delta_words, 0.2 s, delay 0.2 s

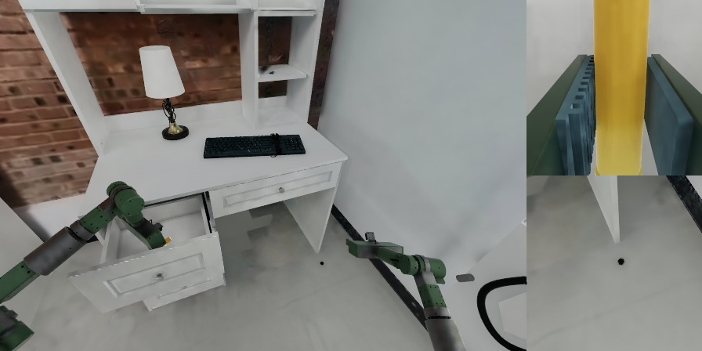R 390 755 541, -2 68 73, 100 5 -1, 86. L -366 688 460, 4 100 5, 81 0 -58, 19. Base. Camera 543, 1 62 79, 100 -1 0

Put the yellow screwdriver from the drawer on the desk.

R right 0 tipaway 0 L up 66 near 2 ccw 1 close 19 B500500500
